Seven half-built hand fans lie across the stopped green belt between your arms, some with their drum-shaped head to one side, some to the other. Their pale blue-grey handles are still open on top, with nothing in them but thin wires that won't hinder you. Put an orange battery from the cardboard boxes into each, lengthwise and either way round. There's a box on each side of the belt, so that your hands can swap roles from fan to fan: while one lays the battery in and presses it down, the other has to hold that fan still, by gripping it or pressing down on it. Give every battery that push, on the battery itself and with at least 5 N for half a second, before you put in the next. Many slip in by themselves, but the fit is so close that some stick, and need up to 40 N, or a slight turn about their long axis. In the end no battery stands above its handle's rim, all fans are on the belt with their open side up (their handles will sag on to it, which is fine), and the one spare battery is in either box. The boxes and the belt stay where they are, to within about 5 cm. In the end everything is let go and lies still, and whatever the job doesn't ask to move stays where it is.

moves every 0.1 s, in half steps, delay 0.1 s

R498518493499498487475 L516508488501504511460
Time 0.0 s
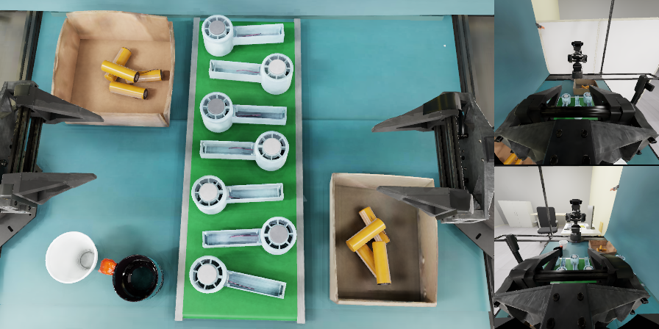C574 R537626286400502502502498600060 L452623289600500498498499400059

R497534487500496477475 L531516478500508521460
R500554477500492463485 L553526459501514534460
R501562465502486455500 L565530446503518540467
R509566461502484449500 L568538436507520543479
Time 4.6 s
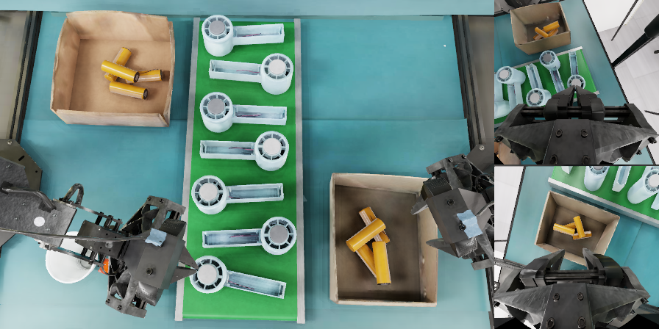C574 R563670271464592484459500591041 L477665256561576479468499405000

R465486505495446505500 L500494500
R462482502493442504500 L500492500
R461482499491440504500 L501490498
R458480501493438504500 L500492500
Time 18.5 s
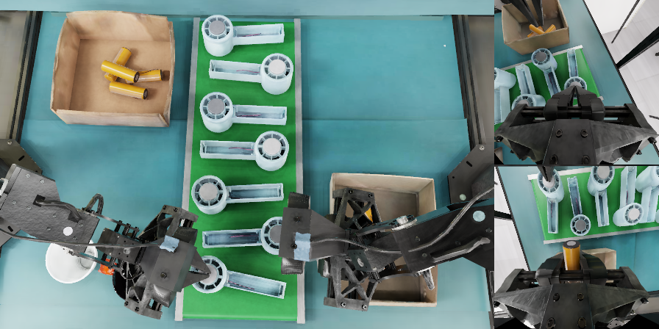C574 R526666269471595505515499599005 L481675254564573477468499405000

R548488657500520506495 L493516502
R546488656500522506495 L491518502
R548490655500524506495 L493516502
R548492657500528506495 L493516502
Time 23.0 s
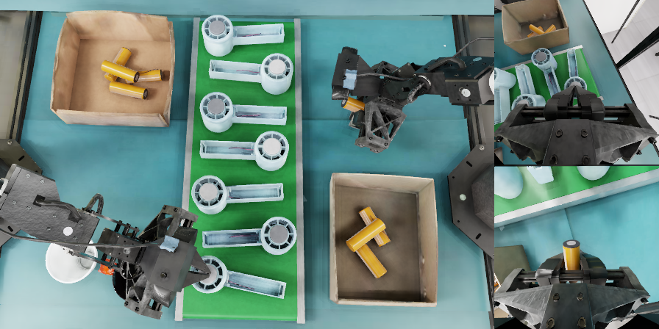C574 R547695324469595507526502596005 L481675254564573477468499405000

R498498501502500501523 L491518502
R498498499500500500517 L493516502
L493516502
L493518502
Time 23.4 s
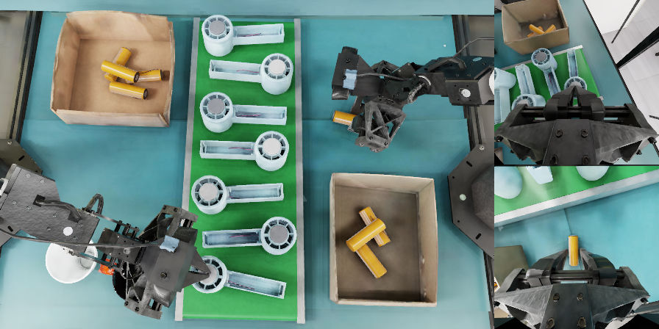C574 R547695325469595507526501597027 L481675254564573477468499405000

L493518502
L493518502
L493516502
L493516502
L493516502
L491518502
L493518502
L493516502
L491518502
L493516502
R500498500499500502473 L493516502
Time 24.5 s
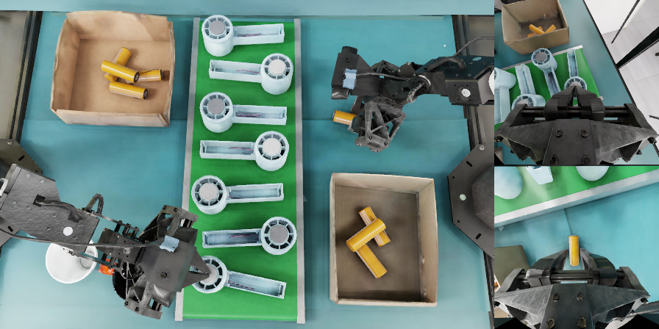C574 R547695325469595507527501596024 L481675254564573477468499405000

R500498500499500502473 L493516502
R500500500500500500480 L493516502
R501500502500500500480 L493516502
R501500502502500501480 L491518502
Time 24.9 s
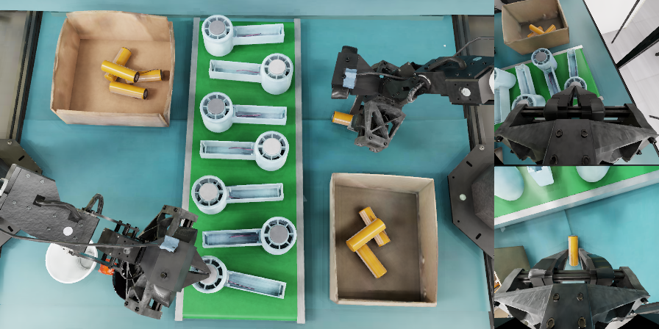C574 R546695325468595507527502596021 L481675254564573477468499405000

L493518502
L493516502
R502472501 L493516502
R504444499 L491518502
R499394498500508500490 L491518502
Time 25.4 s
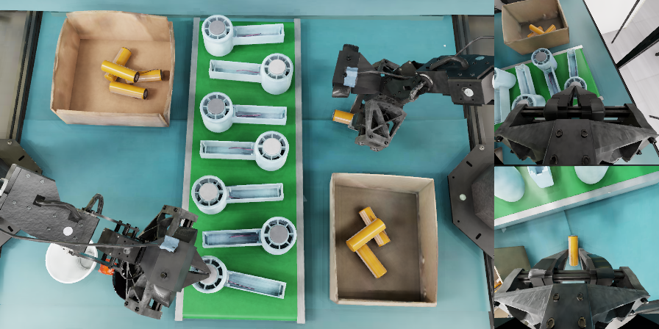C574 R546691325468595507527502596021 L481675254564573477468499405000

R497362497502514501490 L493516502
R480362461501510502490 L493516502
R466376428 L493516502
R444422387503488503490 L491518502
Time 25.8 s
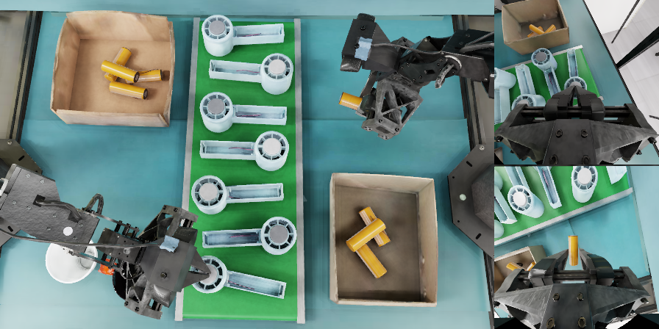C574 R544668320468594510536502593021 L481675254564573477468499405000

R433456369505482504490 L491518502
R428482357503480503490 L493516502
R426488357503480503490 L493518502
R425496359504484501490 L493516502
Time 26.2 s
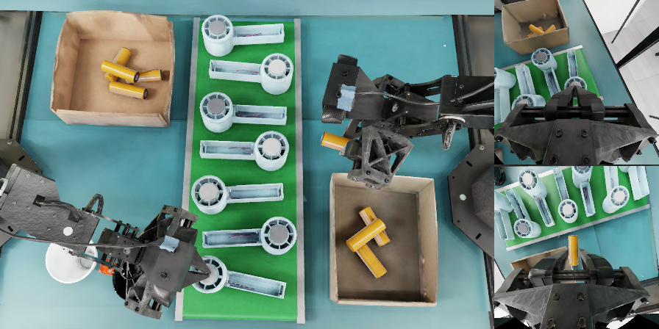C574 R532662296465593508528502596021 L481675254564573477468499405000

R423496358503488503490 L491518502
R421494358505490504490 L493516502
R421494360507492504490 L491518502
R421494360507496504490 L493516502
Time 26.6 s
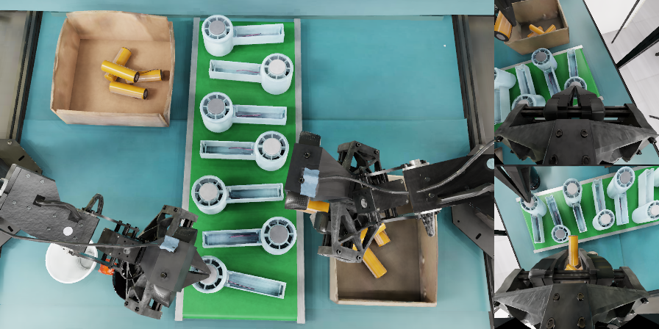C574 R519661271463592508524501597021 L481675254564573477468499405000

R420492361507500504490 L493516502
R438514393507500504490 L491518502
R456534426505498504490 L491518502
R479542465502498501490 L491518502
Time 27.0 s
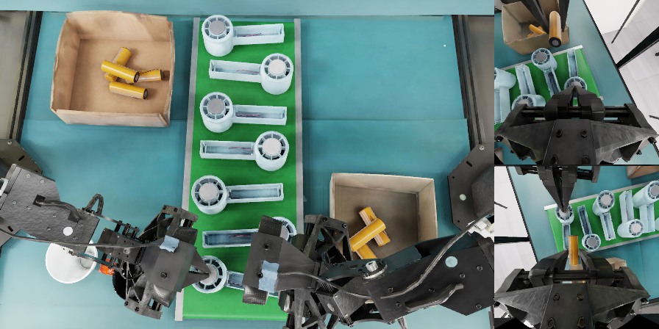C574 R508664251461592511524499597021 L481675254564573477468499405000

R488540484498500499490 L493516502
R493522494 L493518502
R499512498 L493516502
R502508501 L491518502
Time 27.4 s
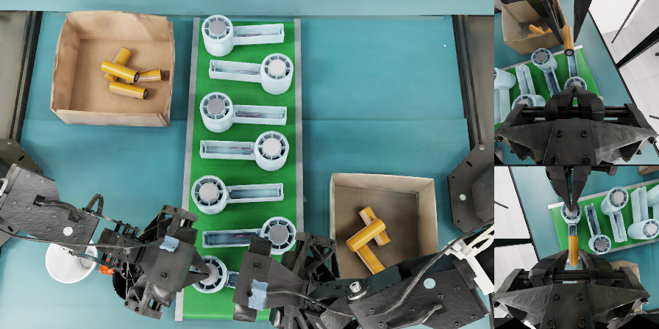C574 R507667249461592510524500597021 L481675254564573477468499405000

R501506502 L491518502
R501506504 L493516502
R503510503 L493516502
R501506502 L493516502
R501506504 L493516502
R501508504 L493516502
R501506504 L491518502
R501506502 L491518502
R501506502 L493516502
R501506504 L493516502
L493518502
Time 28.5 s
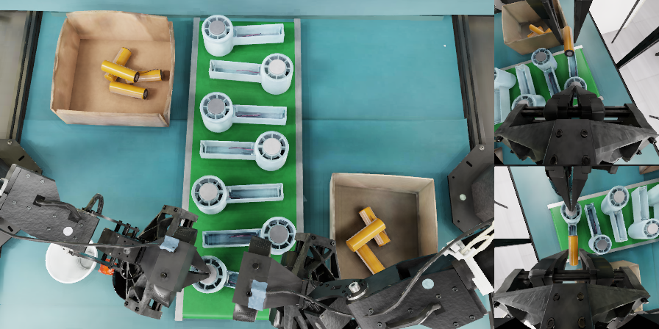C574 R507668249461592510524500597021 L481675254564573477468499405000

L493516502
L493516502
L493516502
L491518502
L491518502
R489504501 L491518502
R479510502500498500490 L493516502
R463516506501496502490 L493516502
R450514509 L493518502
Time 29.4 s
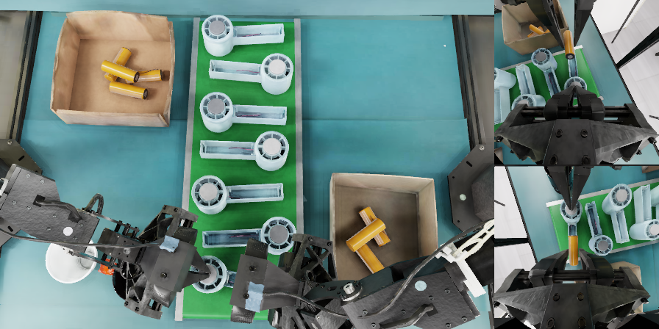C574 R505671249462592510522498597021 L481675254564573477468499405000

R457518511 L491518502
R470524512501498504490 L491518502
R480520505 L491516502
R489518503 L493516502
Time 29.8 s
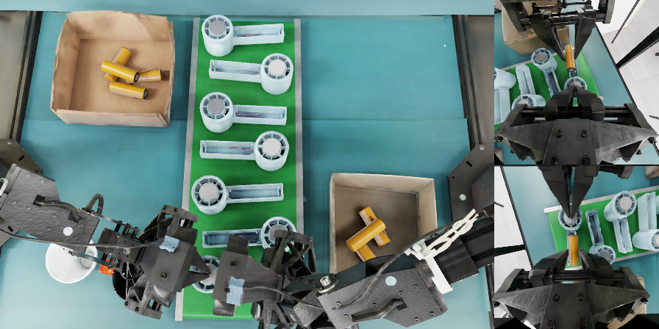C574 R500676251460591510521498598021 L481675254564573477468499405000

R499516496498500499490 L493518502
R504516493 L493518502
R504508493 L493516502
R502504492 L493516502
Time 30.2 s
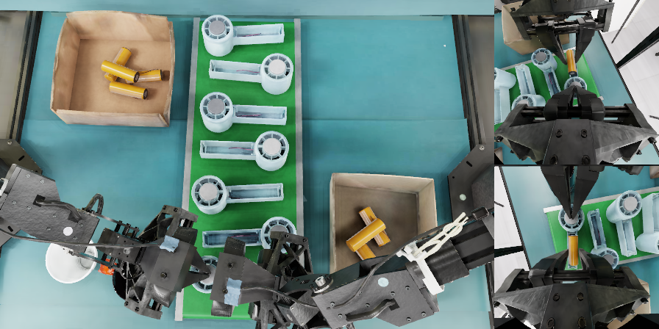C574 R499678251460591510521498598021 L481675254564573477468499405000

R502502492 L493516502
R504500495 L491518502
R503498497 L491518502
R503498497 L493516502
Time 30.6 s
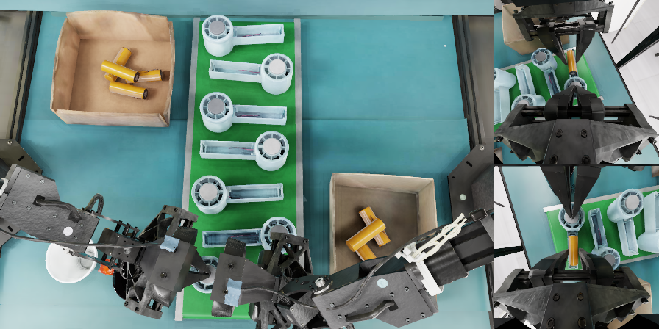C574 R500679250461591510521498598021 L481675254564573477468499405000

R501498496 L491516502
R501498496 L491518502
R501498496 L493516502
R501498496 L493516502
R501498496 L491516502
R501498496 L493516502
L493516502
L493516502
L493516502
L493516502
L491518502
R500496500498500499514 L491518502
R501496502498500499508 L491518502
R499496502498500499506 L491516502
R498494501 L493516502
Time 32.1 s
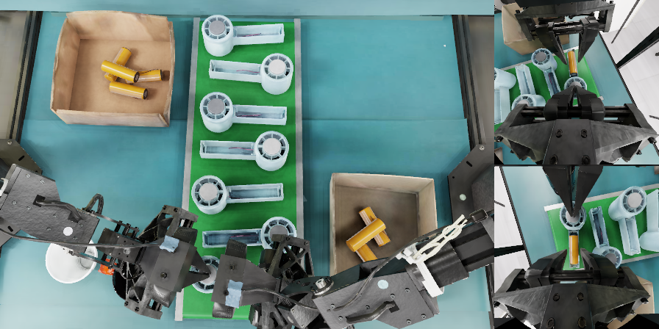C574 R500679250461592509521499598028 L481675254564573477467499405000

R499494504 L491516502
R499494504 L493516502
R497492503 L493516502
R497494503 L493516502
R497494503 L493516502
R496492505 L491516502
R496494505 L493516502
R496494505 L493516502
R497494503 L493516502
R496494505 L491516502
R496492505 L491516502
R497494503 L491516502
R495492505 L493516502
R497494503 L493516502
R495492503 L493516502
R497494503 L491516502
R497494503 L491516502
R497494503 L491516502
R495492503 L493516502
R495492505 L493516502
R497494503 L491516502
R497494503 L493516502
R497494503 L493516502
R498470506499500502494 L491516502
R498448506501500502494 L493516502
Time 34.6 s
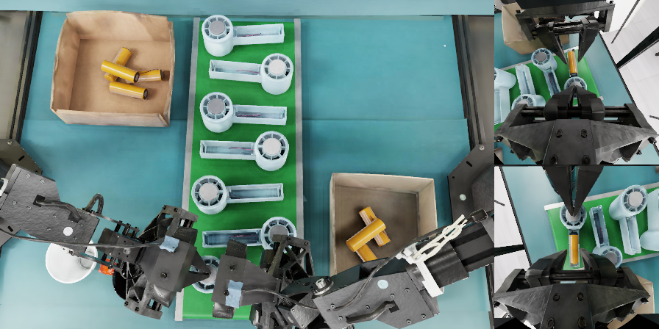C574 R501679250462592509521499598026 L481675254564573477468499405000

R495444505499500504489 L491516502
R493452502498500506489 L493516502
R494470500499500504489 L493516502
R493478502499500504492 L491516502
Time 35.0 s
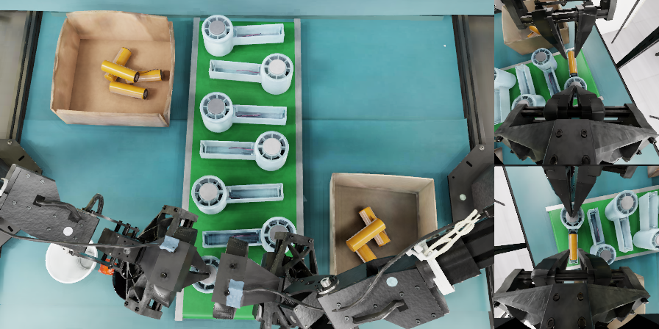C574 R501674250462592510521498598010 L481675254564573477468499405000

R491498502499500504493 L493516502
R492516500499500504495 L491516502
R495524503 L493516502
R503534503 L493516502
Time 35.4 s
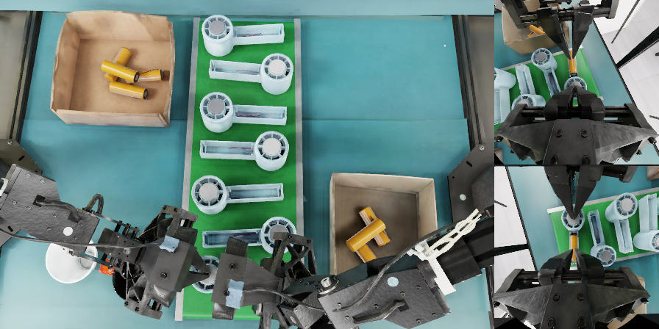C574 R500675250460591509521500598000 L481675254564573477468499405000

R508536502 L493516502
R510536501 L493516502
R511534499 L491518502
R512540501 L491518502
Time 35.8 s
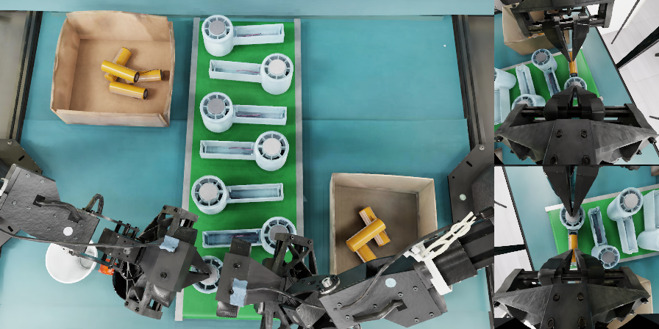C574 R501678250459591509521500598000 L481675254565572477468499405000

R513544504 L489520503502500507500
R515548504 L489520503502500507500
R512540501 L491516502
R514544502 L491518504502500507500
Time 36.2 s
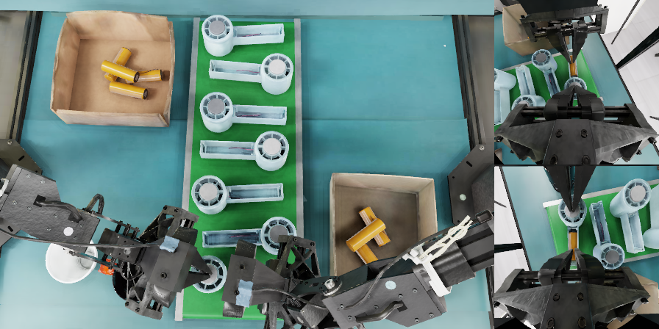C574 R502682249458591508521501598000 L482674254565572477467499405000

R512538503 L489520503502500507500
R511532505 L488522505502500507500
R511532505502500494500 L488522505502500507500
R511530505502500494500 L488522505502500507500
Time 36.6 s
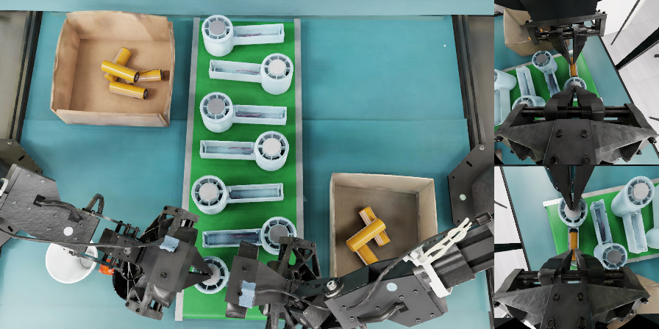C574 R502683249458590508521501598000 L482674254566572477468499405000

R511532505502500492500 L486522504504500507500
R511532505502500492500 L487522503504500507500
R509530507502500492500 L486522504504500507500
R510530507502502492500 L487522503502500507500
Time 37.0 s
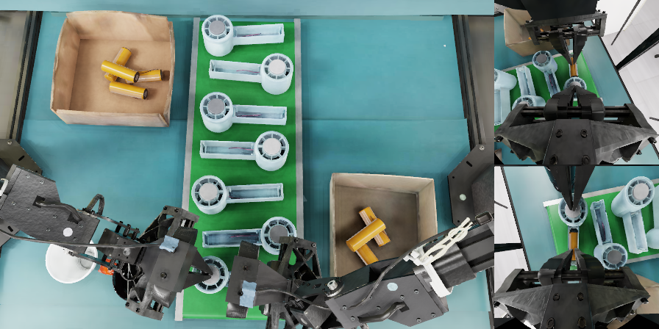C574 R502683249457590508521501598000 L482674254566572477468499405000

R511530505502500492500 L488522505502500507500
R512530508502502492500 L486522504502500507500
R513530506502502492500 L486522504502500507500
R510530507502502492500 L489522503502500507500
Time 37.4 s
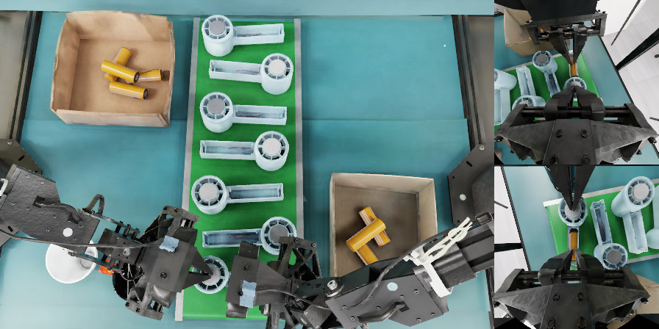C574 R502683249457590508521501598000 L482674254566572477468499405000

R511532505502500492500 L489522503502500507500
R511530505502500492500 L489522503502500507500
R513508504502500492500 L483488508505500512500
R513486504502498494500 L478452511506500516500
R516456500504486501500 L456436554507490521500
R511424497503474511500 L444422588504480516500
